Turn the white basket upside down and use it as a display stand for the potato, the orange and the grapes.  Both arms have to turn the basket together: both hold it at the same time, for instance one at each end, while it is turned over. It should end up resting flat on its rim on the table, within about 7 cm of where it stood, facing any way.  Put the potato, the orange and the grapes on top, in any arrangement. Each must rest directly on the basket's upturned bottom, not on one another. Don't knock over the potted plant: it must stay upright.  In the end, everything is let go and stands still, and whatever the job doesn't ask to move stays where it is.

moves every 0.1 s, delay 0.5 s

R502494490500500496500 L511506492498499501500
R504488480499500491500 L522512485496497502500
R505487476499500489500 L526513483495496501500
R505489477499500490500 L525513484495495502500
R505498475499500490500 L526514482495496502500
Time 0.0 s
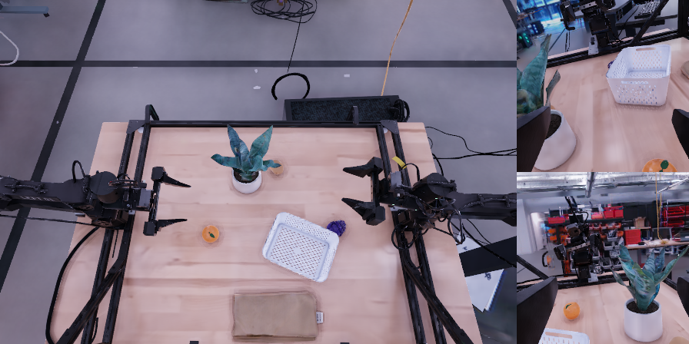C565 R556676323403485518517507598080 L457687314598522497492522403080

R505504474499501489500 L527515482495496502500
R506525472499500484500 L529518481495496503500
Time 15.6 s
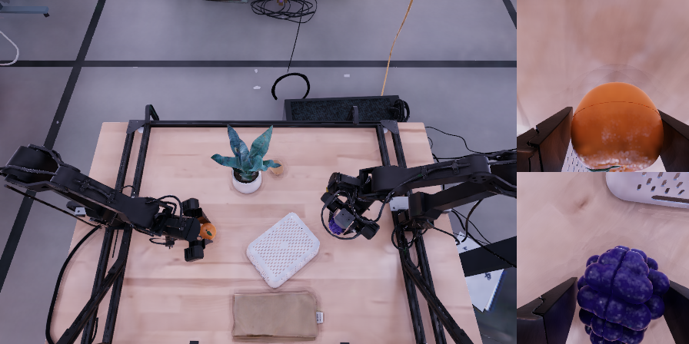C565 R562721309472592471429501570051 L466723305551585509484500599049

R445489495 L549478487
R447504495 L549479487
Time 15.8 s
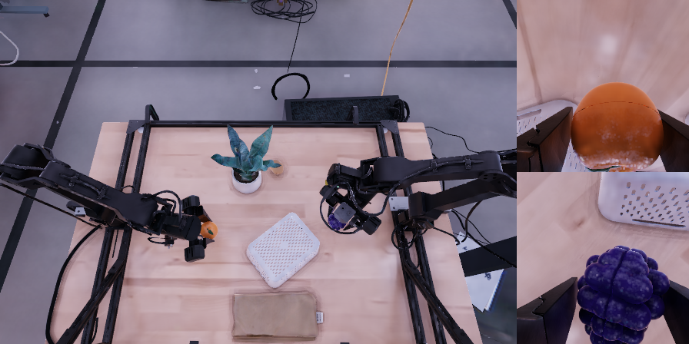C565 R557710309472592471429500570051 L472713303551585509483500599049

R467518497 L546486487
R485523499 L543493487
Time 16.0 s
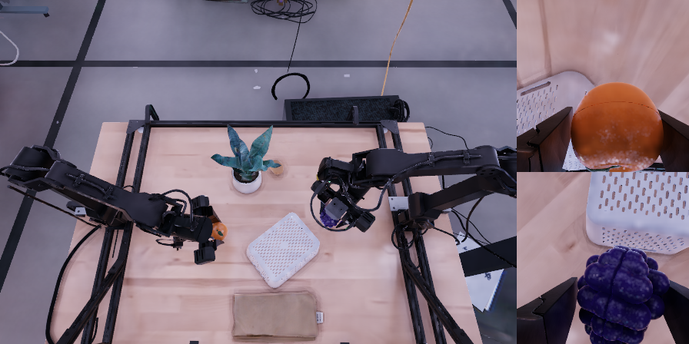C565 R547701308472592471429500570051 L481708300552585509483500599049

R497517500 L527507492
R500506500 L512517496
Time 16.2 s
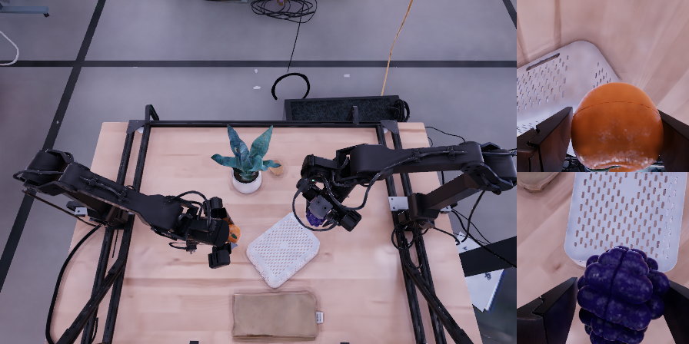C565 R536698307472592471429500570051 L491704297552585509483500599049

L503514499
L501504500
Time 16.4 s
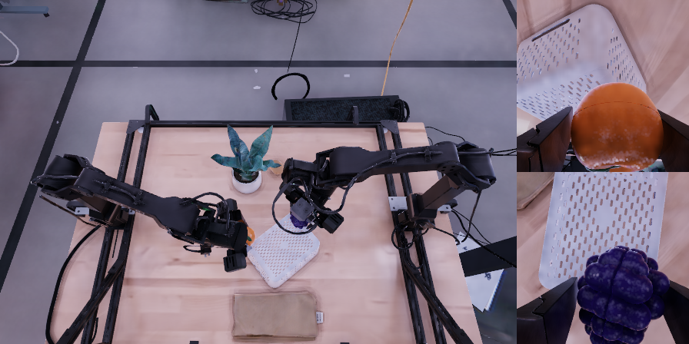C565 R528701306472592471429500570051 L501701294552585509483500599049

hold
hold
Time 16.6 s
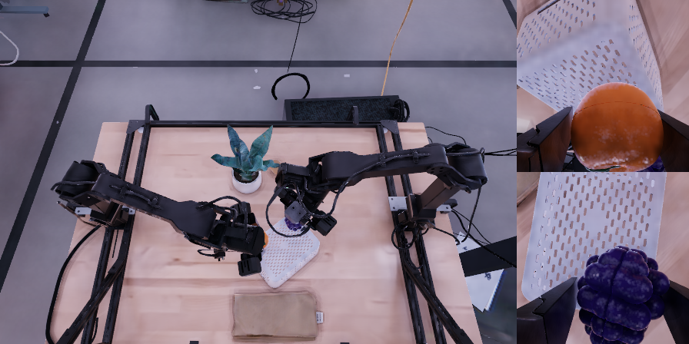C565 R527705306472592471429500570051 L506701293551585509483500599049

R498506498 L502505499
R496512496 L503511498
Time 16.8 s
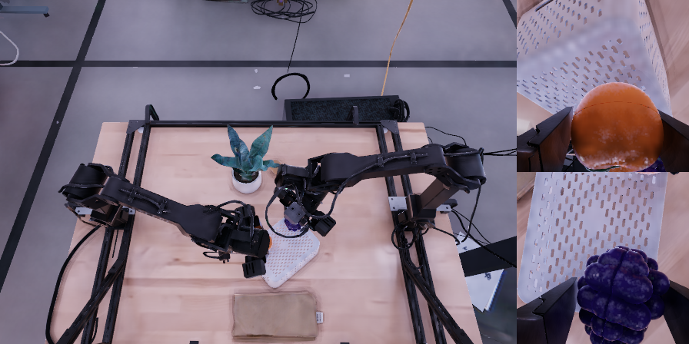C565 R527706306472592471429500570051 L508705292551586509483500599049

R497513496 L503512497
R498509497 L502510498
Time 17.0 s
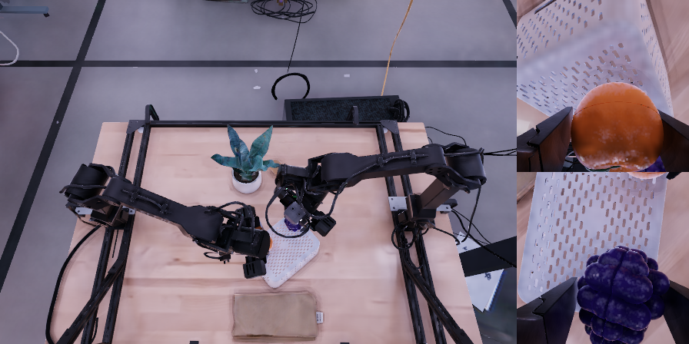C565 R527706306472592471429500570051 L508705292551586509483500599049

R499505499500500500518 L501505499500499500518
R499502500500500500518 L500502500500499500518
R500500500500500500513 L500500500500500500513
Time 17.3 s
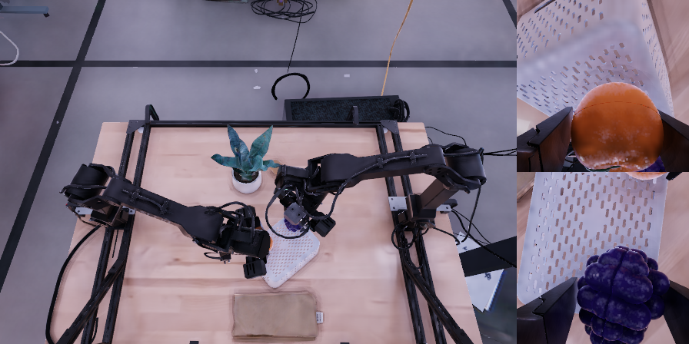C565 R527708305472592472429500570051 L508707292551585509483500599049

hold
hold
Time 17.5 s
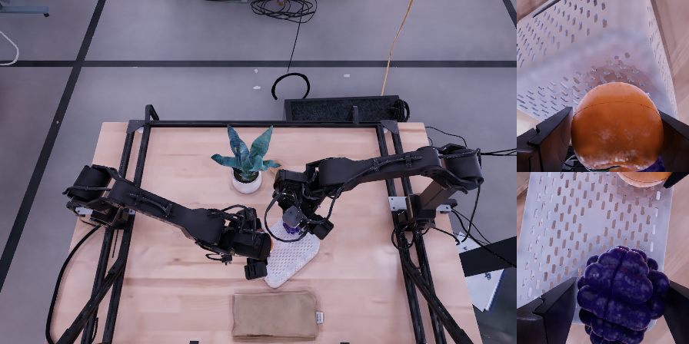C565 R526710305472592472429500570051 L509709291551585509484500599049

hold
hold
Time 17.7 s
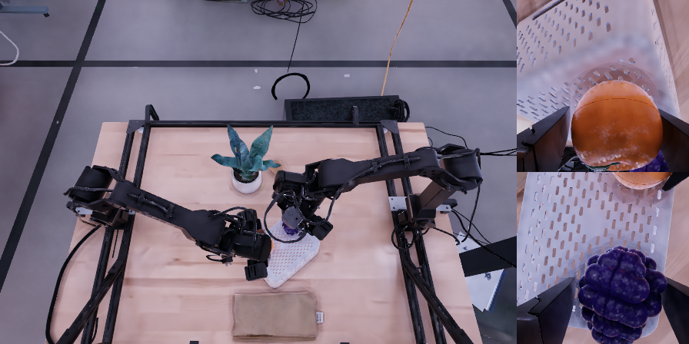C565 R526710305472592472429500570066 L509710291551585509483500598064

R504484504 L495487499
R507467507 L490474499
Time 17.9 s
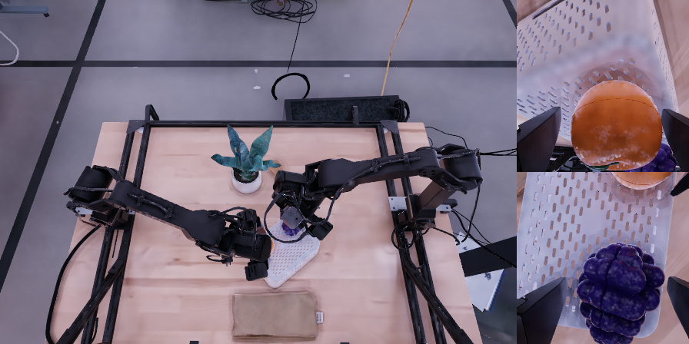C565 R526710305472592472429500570068 L509710291551585509483500598065

R513463515501508501500 L481464500500500500506
R518470520502516502500 L472463502500500500506
R525481533503526505505 L462471506500500500512
R532490542503530506505 L456478509500500500509
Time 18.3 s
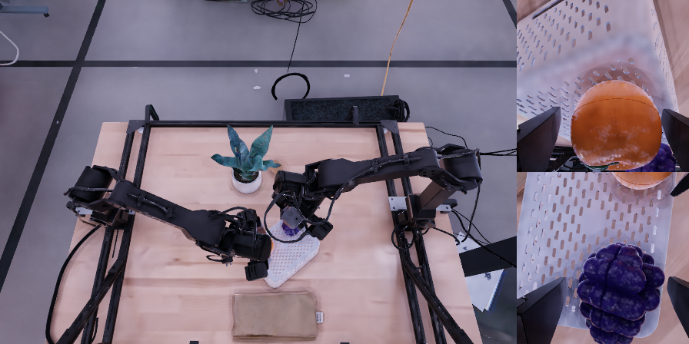C565 R526709305472592472429500570068 L508709291551586509483500598065

R527503551501532508506 L460486509500499500505
R518510554501532510500 L465490508
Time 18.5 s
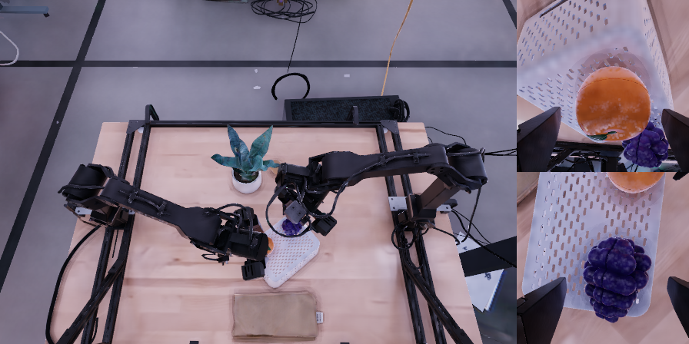C565 R529700307471592472430500572068 L505701291551586509483500599068

R500519553500532512506 L481497505
R486524550499531513500 L494499502
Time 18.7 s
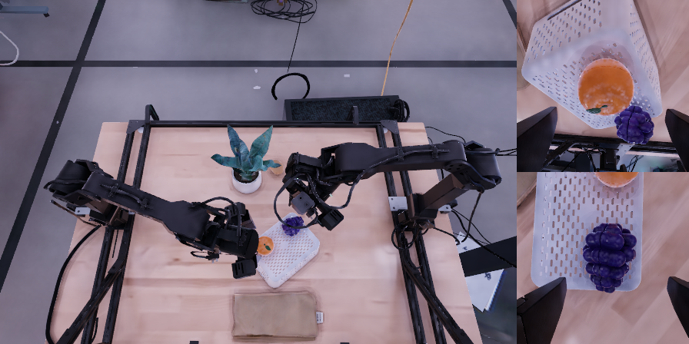C565 R533696313464591480444496583069 L498694292551585509483500599074

R476528547497530515500
R474529545497529516500
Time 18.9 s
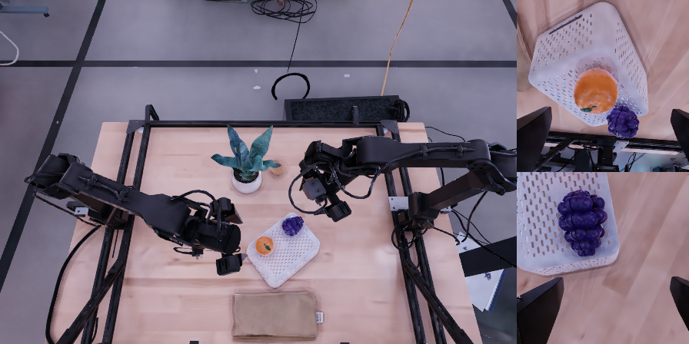C565 R540696323456589491465492593073 L489690294551585509483500599079

R474529538496526516500
R477527534496523515500
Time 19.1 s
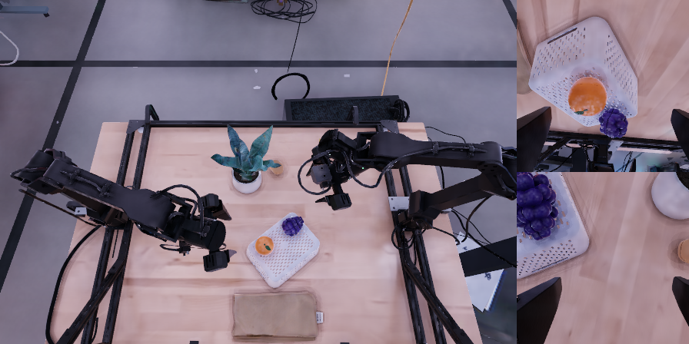C565 R541699334448586503487489599076 L484689295551585509483500599079

R482524522497514510500
R486521514499507505500
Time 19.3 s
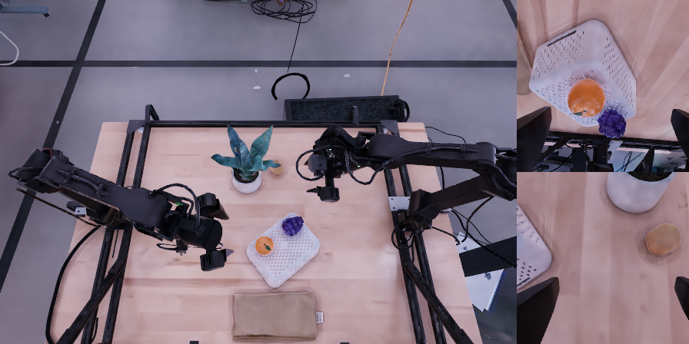C565 R536705344442580513509491599078 L484689295551585509483500598079

R492513506
R497504501
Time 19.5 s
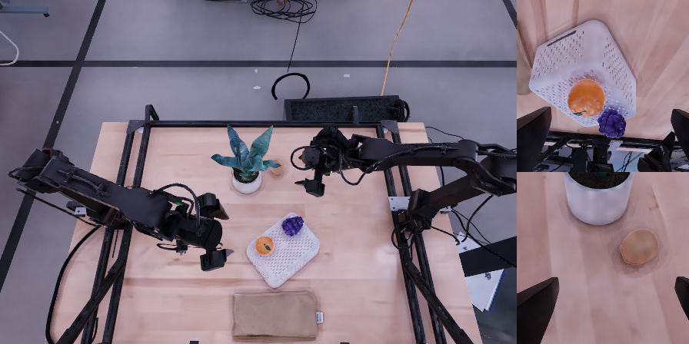C565 R531711352436573524529494595078 L484689295551585509483500598079

hold
hold
